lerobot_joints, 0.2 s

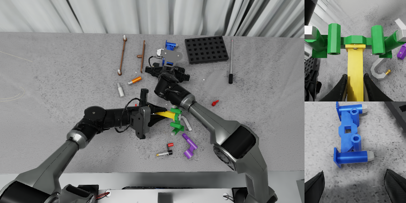R joints 39 127 -107 -44 50 73, 489 -7 37, 73 -9 -68, -17 -98 -5, 72. L joints -20 85 -45 91 -52 -22, 270 18 109, 19 -93 -32, -78 5 -62, 18. Camera 61 52 740, 37 0 -93, 2 -100 0
{"right_j1.pos": 39.5, "right_j2.pos": 126.9, "right_j3.pos": -107.2, "right_j4.pos": -44.2, "right_j5.pos": 49.5, "right_j6.pos": 73.1, "right_grip.pos": 72, "left_j1.pos": -20.1, "left_j2.pos": 84.8, "left_j3.pos": -44.9, "left_j4.pos": 90.9, "left_j5.pos": -52.1, "left_j6.pos": -22.2, "left_grip.pos": 18}

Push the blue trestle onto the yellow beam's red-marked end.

{"right_j1.pos": 39.9, "right_j2.pos": 126.2, "right_j3.pos": -107.0, "right_j4.pos": -48.7, "right_j5.pos": 50.4, "right_j6.pos": 73.5, "right_grip.pos": 72, "left_j1.pos": -19.8, "left_j2.pos": 84.7, "left_j3.pos": -44.4, "left_j4.pos": 89.1, "left_j5.pos": -52.3, "left_j6.pos": -21.1, "left_grip.pos": 0}
